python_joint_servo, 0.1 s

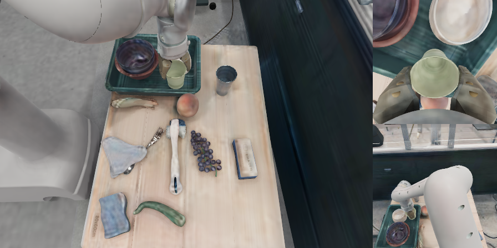R joints 24 45 38 88 -29 57 -40, 545 162 98, 1 1 -100, 93 37 1, 90. Camera 566 -383 768, 2 45 -89, 100 -3 1
arm.servo_j([0.422, 0.779, 0.658, 1.540, -0.501, 1.003, -0.699])
arm.gripper.move(0.090)

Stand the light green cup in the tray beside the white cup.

arm.servo_j([0.426, 0.804, 0.652, 1.545, -0.519, 0.981, -0.685])
arm.gripper.move(0.084)
